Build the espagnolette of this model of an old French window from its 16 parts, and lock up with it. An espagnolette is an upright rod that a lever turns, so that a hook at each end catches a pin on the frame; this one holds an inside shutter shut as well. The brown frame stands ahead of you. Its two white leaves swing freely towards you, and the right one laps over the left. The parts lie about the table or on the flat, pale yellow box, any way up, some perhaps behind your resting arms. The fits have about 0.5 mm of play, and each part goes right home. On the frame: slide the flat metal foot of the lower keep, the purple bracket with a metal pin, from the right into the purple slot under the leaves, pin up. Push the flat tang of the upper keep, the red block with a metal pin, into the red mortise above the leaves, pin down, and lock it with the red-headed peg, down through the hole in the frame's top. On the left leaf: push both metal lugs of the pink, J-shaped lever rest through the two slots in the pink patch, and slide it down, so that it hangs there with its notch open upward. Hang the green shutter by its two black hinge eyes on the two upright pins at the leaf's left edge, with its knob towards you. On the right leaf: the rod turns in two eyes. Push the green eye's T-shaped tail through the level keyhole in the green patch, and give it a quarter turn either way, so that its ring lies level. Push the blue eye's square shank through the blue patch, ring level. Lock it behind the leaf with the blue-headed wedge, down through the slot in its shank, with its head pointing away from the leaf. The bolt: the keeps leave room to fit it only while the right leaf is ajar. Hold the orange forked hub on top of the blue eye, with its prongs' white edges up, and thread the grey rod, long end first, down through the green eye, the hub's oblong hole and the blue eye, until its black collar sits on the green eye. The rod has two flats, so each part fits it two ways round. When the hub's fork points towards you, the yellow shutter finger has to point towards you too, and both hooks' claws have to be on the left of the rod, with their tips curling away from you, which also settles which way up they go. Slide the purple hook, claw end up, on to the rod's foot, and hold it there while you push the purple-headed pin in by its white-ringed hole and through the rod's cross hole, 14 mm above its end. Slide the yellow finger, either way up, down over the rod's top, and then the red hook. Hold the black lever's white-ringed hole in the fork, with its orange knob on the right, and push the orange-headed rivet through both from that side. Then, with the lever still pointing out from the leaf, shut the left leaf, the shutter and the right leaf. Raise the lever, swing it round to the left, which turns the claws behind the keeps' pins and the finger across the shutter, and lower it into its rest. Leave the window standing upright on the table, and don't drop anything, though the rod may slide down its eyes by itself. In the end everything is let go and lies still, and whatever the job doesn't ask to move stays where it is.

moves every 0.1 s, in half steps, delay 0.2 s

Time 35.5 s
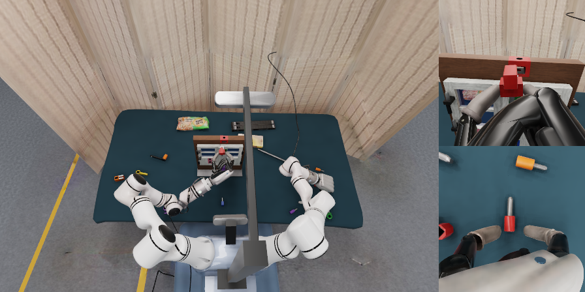C560 R635806377501597523599501490031e598738325 L506739385497507600600496504025e424713337

L506498513504500504490
L506498513505500506490
L506498513505500506490
L506498513505500506490
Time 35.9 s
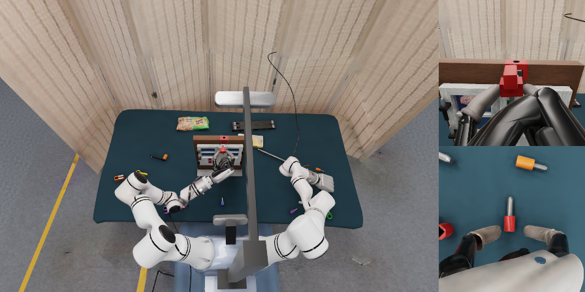C560 R635806377501597523599501490031e598738325 L508739388497503600600500503025e425712338

L504498507
hold
hold
hold
